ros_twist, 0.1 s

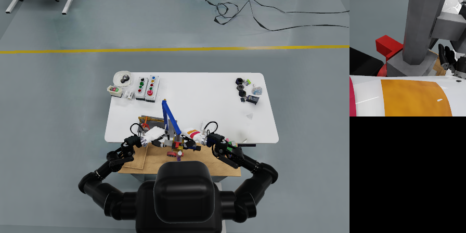R 323 -3 221, -38 82 -43, 88 46 10, 20, tips -70 114 181, -80 164 200, -69 120 144, -87 119 134, -108 124 126. L 333 62 185, -37 -70 -61, 92 -37 -13, 36, tips -1 138 172, 4 198 183, 17 144 132, 32 153 122, 53 161 116. Camera -15 8 1237, 44 1 -90, 1 -100 -1

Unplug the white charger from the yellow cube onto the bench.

right_twist: {linear: {x: 0.000, y: 0.000, z: 0.000}, angular: {x: 0.00, y: 0.00, z: 0.00}}
right_gripper: {position: 0.003}
right_thumb: {thumb_x: 0.000, thumb_y: 0.000, thumb_z: 0.000}
right_index: {index_x: 0.000, index_y: 0.000, index_z: 0.000}
right_middle: {middle_x: 0.000, middle_y: 0.000, middle_z: 0.000}
right_ring: {ring_x: 0.000, ring_y: 0.000, ring_z: 0.000}
right_little: {little_x: 0.000, little_y: 0.000, little_z: 0.000}
left_twist: {linear: {x: 0.005, y: 0.028, z: 0.000}, angular: {x: 0.00, y: 0.00, z: 0.00}}
left_gripper: {position: 0.020}
left_thumb: {thumb_x: 0.000, thumb_y: 0.000, thumb_z: 0.000}
left_index: {index_x: 0.000, index_y: 0.000, index_z: 0.000}
left_middle: {middle_x: 0.000, middle_y: 0.000, middle_z: 0.000}
left_ring: {ring_x: 0.000, ring_y: 0.000, ring_z: 0.000}
left_little: {little_x: 0.000, little_y: 0.000, little_z: 0.000}
